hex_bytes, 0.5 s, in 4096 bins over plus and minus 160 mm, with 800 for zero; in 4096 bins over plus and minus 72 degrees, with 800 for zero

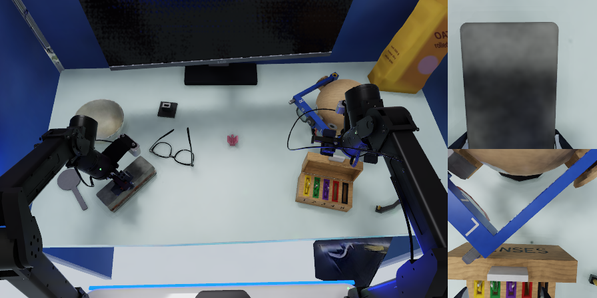R 283 700 358, 6 96 27, 98 0 -20, 53. L -268 820 334, 32 94 5, 73 -22 -65, 60. Camera 864, 0 89 46, 100 0 0

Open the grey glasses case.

8008008008008008006367F17DE7BD7488556C760F
